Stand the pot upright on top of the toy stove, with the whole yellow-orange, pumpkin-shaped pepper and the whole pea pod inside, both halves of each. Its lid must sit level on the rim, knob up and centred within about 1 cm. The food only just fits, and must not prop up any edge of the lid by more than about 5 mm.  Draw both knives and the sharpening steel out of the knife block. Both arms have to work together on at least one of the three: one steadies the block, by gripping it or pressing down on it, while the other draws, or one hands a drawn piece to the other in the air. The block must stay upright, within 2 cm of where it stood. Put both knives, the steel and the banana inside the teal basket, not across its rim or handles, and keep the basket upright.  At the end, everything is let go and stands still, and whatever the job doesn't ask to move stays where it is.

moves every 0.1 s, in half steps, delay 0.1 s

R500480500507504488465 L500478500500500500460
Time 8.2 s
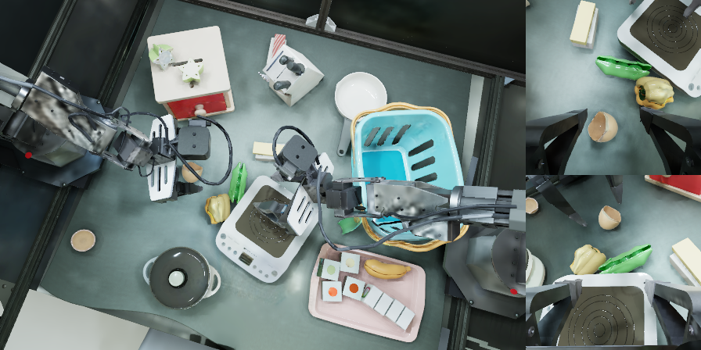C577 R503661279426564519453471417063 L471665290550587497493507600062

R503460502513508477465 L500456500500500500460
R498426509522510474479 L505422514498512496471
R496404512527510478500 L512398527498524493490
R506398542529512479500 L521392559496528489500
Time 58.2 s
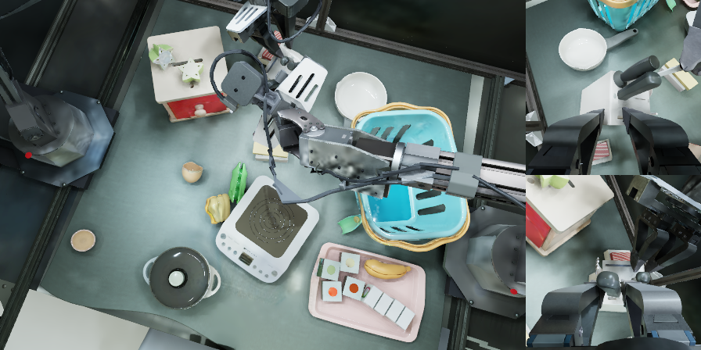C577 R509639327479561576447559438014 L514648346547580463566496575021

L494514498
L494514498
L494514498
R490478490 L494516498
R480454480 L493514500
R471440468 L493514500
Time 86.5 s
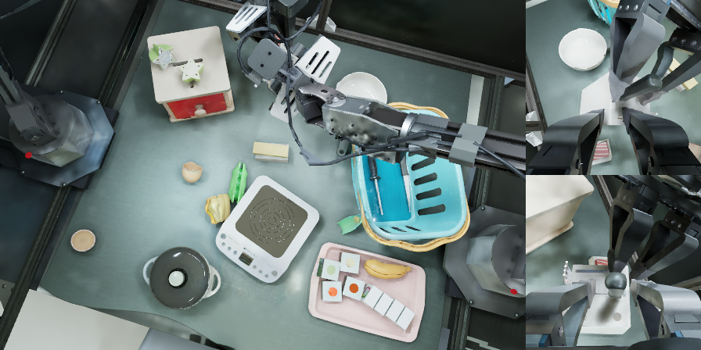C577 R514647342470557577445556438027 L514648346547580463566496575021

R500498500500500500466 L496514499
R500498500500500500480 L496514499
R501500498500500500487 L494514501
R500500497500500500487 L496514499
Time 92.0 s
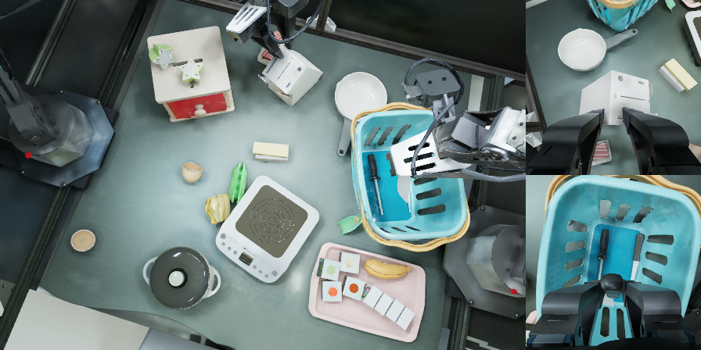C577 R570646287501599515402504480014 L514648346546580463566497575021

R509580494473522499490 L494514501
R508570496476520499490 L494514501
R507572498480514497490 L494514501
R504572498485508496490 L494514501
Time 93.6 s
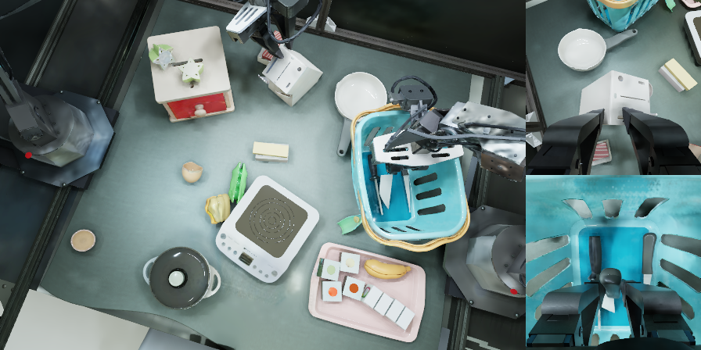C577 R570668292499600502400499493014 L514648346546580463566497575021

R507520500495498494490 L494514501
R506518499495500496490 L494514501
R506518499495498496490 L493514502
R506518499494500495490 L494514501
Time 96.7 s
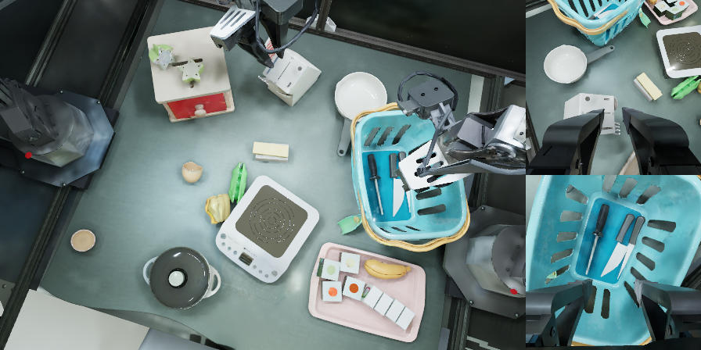C577 R573643282504600509409508459042 L508636332543582462566500575021

R499462452508470499500 L470482427506494505500
R498472466506478499500 L482484444
R498478466506478499500 L479490449505498504500
R499478459507474500500 L474494445505494506500
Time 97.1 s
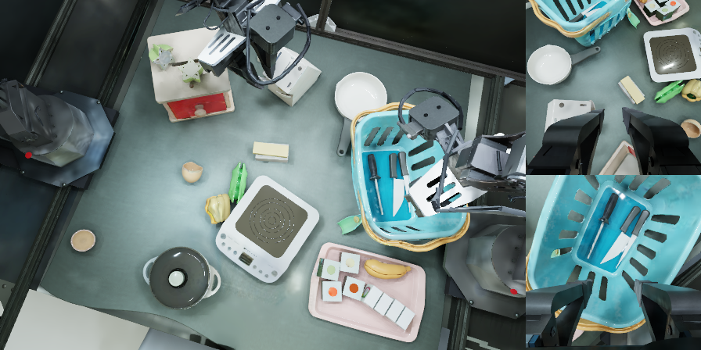C577 R573638275504599513417511446042 L502635320540585466564501577021

R498476446508470499500 L471492430507494508500
R500484460506478499500 L481490445506498502500
R502494458504480498500 L480494447508498503500
R502500454507478498500 L474498445508494506500
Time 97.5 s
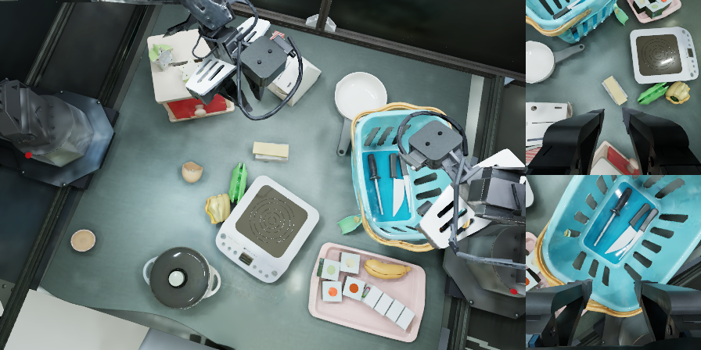C577 R573635269502599516424513436042 L498636311537588470562501578021

R504502442508472496500 L469498429507494508500
R503504457505478496500 L480498447505498504500
R503510460505480496500 L480498450505498504500
R503516457505478496500 L477500447506494505500
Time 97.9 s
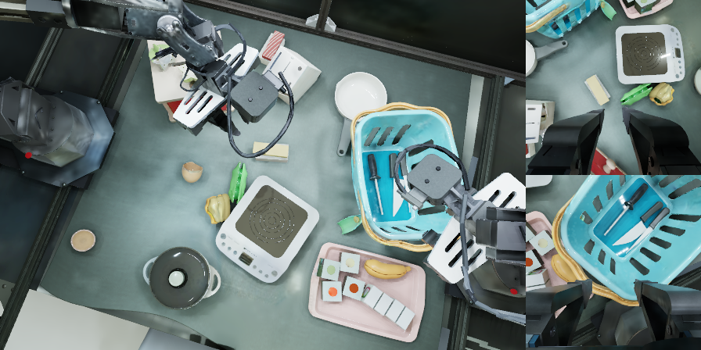C577 R573635260501598520435517426042 L492637300532591474559502580021

R501520446508470496500 L472500428507494508500
R502516461507480498500 L480498447506498505500
R502520461507480498500 L480502450506498505500
R500526460507478498500 L476504446508494506500
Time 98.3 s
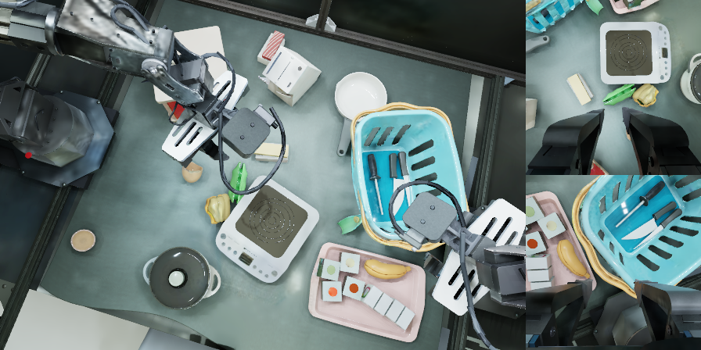C577 R573638253500597524446520419042 L488638290528594479557502582021

R500530450508470496500 L469506429507496508500
R499524464505478496500 L478500446505500504500
R499530472505480496500 L479502451506498505500
R498540473508478496500 L477504445505494506500
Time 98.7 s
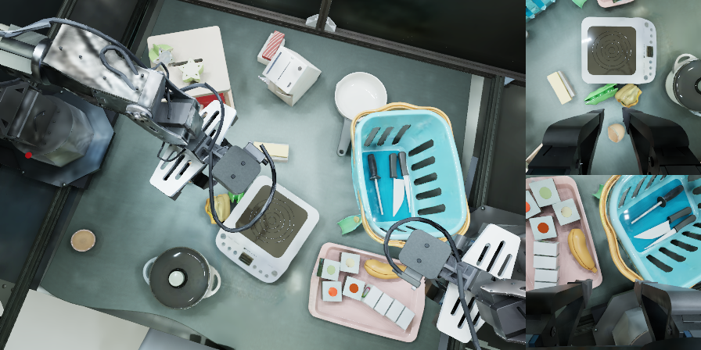C577 R573641247498597526456522413042 L483639281524595482555502583021

R497548465508472496500 L470508427508496509500
R498536473507478498500 L481504445505500506500
R498538486508480496500 L486504449504498505500
R499548492508476496500 L487504445505494506500
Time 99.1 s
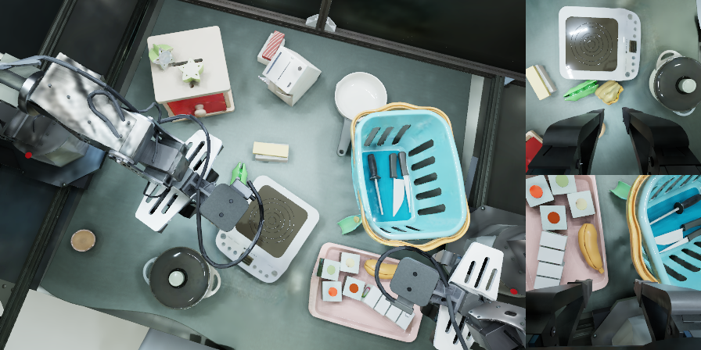C577 R572647243495596529468526409042 L477642271519597485553503585021

R498552493508474496500 L481506433505496506500
R499542494505478496500 L486500442505498504500
R500540497507476498500 L494500455504498501500
R501542498508474496500 L499500462503496502500
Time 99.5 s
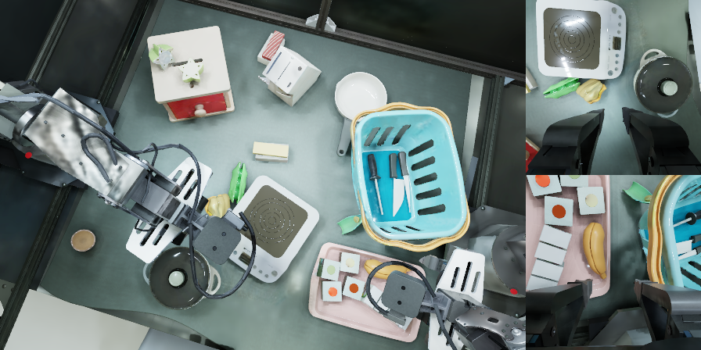C577 R571655242492595531482530406042 L473644261514599489551502586021

R500540497508474496500 L498498463
R501532498508478496500 L497498468502498501500
R503528500507480498500 L504496478
R503524500505482496500 L510494487
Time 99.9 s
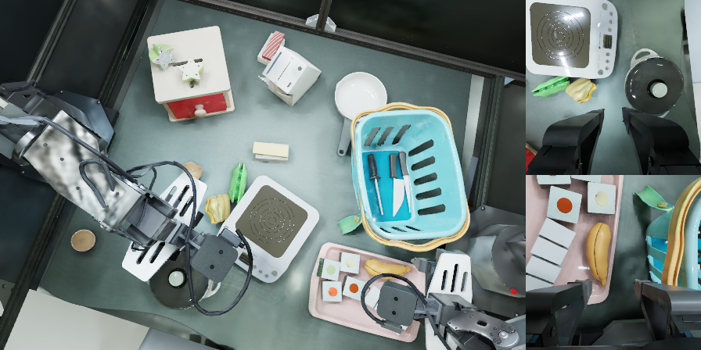C577 R570660242490594533492533406042 L471645257511599491550502586021

R503522500505482496500 L512492491
R503522500505482496500 L512492494
R503520500505484496500 L512492494
R504520501505484496500 L512492494
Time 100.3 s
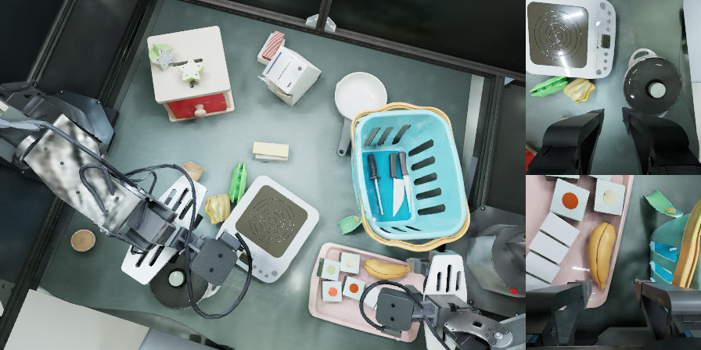C577 R570663242488593534501534406042 L471645257512599491550502586021

R503516500504486498500 L509492494
R504512498504490498500 L505496496
R504508498504494498500
R506506499
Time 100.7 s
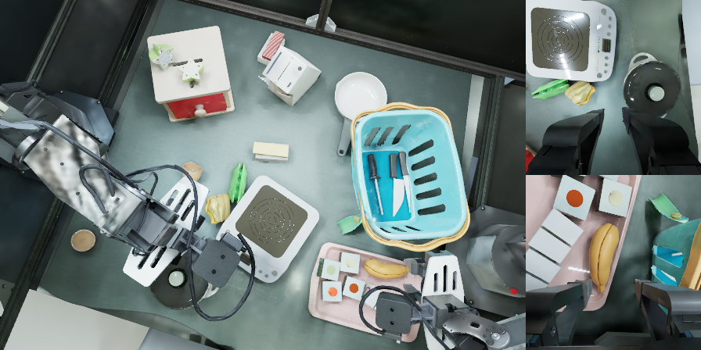C577 R570664242487593535505535407042 L472644256513599490550502587021

R506506499
R504504501
R504504501
R504504501
R503502500
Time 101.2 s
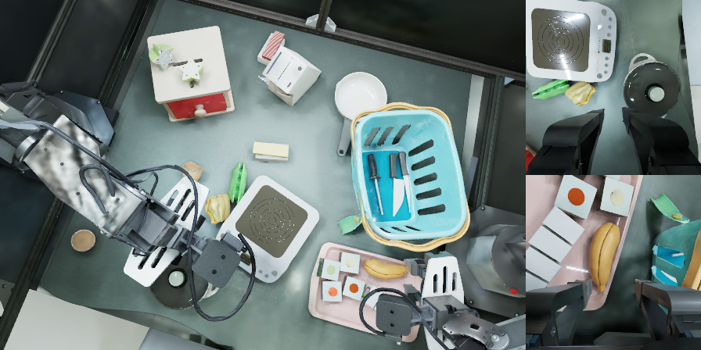C577 R570665242487593535507536407042 L472644256513599490550502587021

hold
hold
hold
hold
L499500502500500500523
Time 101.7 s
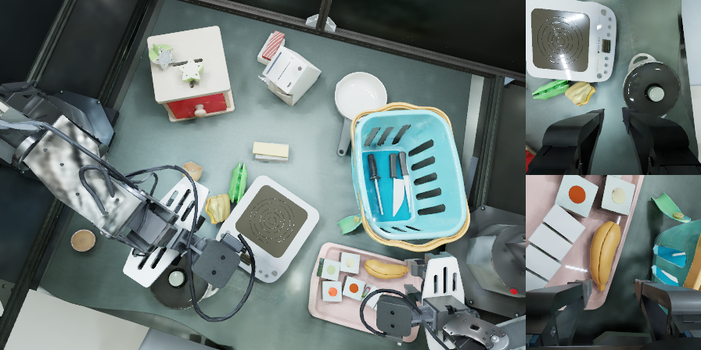C577 R570665242487593535507536407042 L472644256513599490550502587021

L499500502500500500523
L499500502500500500513
hold
hold
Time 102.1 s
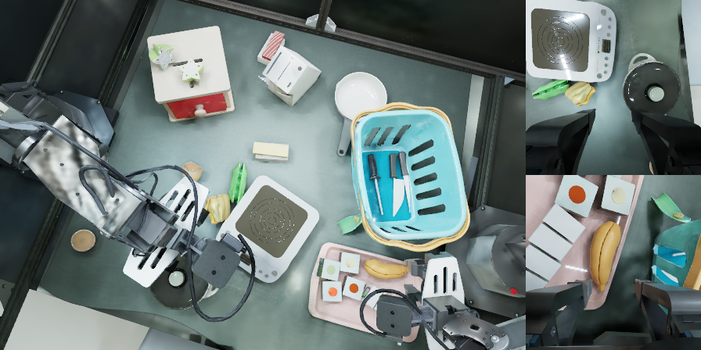C577 R570665242487593535507536407042 L472644256513599490550502587043

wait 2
R502512501501488498500 L490508477503498502500
R499522502504476498500 L478514456505496506500
R498528503504476498500 L469526436509498512500
R497532500504482498500 L465532431510496513500
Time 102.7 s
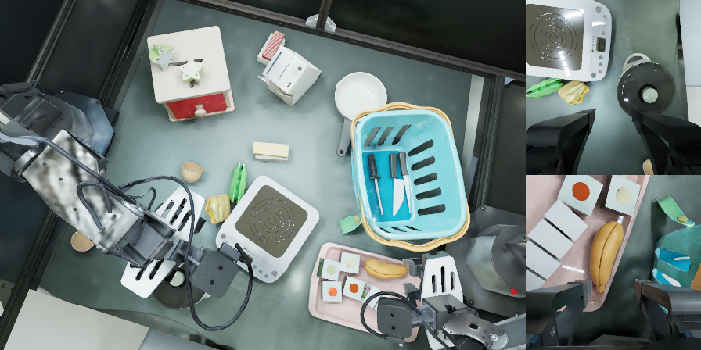C577 R570668243484592535516538409042 L469646250510599493548502588043

R499524502503490500500 L476528449507496510500
R500528503501494498500 L480532457507498510500
R499530502 L484532465507496510500
R502526501 L489528474506496509500
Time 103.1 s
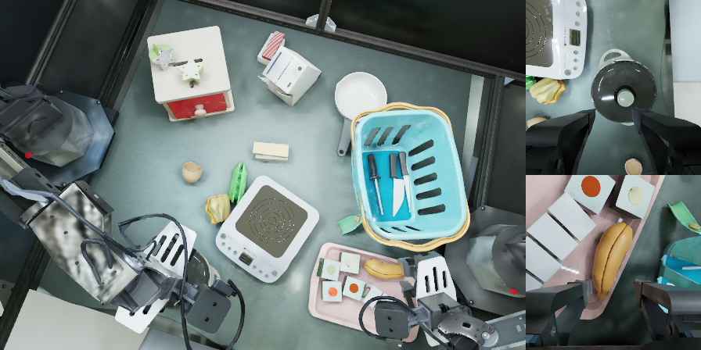C577 R570672243483592536520539410042 L465652242503600498545500589043

R500524503 L492524481
R501524506 L494526488
R501524506 L497526490
R499516504 L495520496
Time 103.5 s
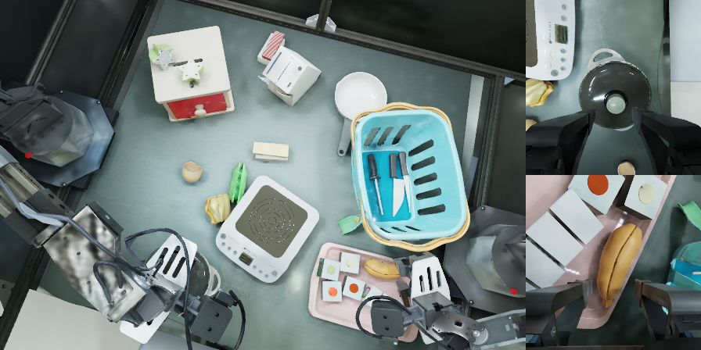C577 R570676243483592536521539410042 L464656239502600498544501590043

R501508506 L492520501
R501504506 L492522504
R502502507 L494522505
R502502507 L494524505
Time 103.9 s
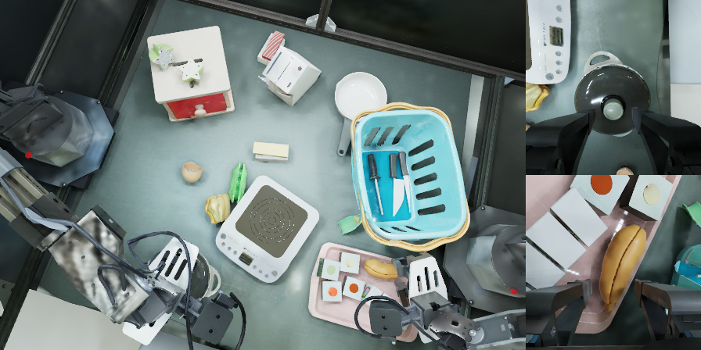C577 R570677243483592536521539410042 L464658238502600498544501590043

R501502506 L494524505
L492524507
L494516505
L492512507
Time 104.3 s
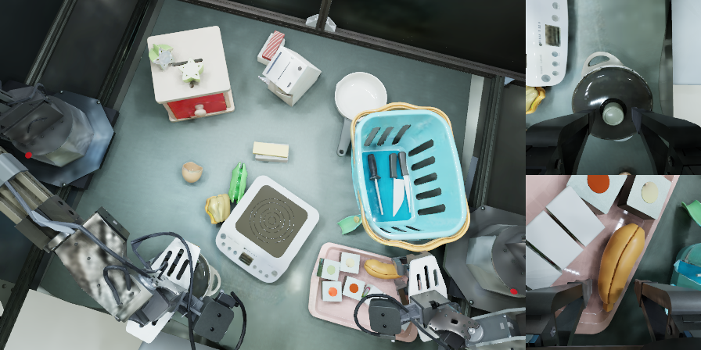C577 R570677243483592536520539410042 L465661238502600498544501590043

L492510507
L494508505
L494506505
L492506507
L494506505
L496504502
